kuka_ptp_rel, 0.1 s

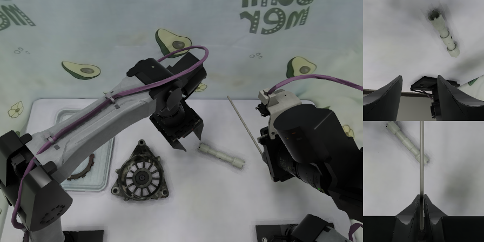R joints 41 57 67 -67 12 17, 177 -190 224, 53 19 -82, 35 -94 1, 4. L joints -45 117 105 -72 11 -81, 244 -31 134, -5 -21 -98, 58 -80 14, 44. Camera 52 -5 728, 38 -1 -92, -3 -100 0

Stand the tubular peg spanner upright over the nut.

R: PTP_REL {A1 0.05, A2 -0.02, A3 0.39, A4 -0.43, A5 0.52, A6 0.51}
R: GRIP(0.0)
L: PTP_REL {A1 -1.96, A2 4.16, A3 4.73, A4 0.01, A5 1.40, A6 -6.63}
L: GRIP(44.7)
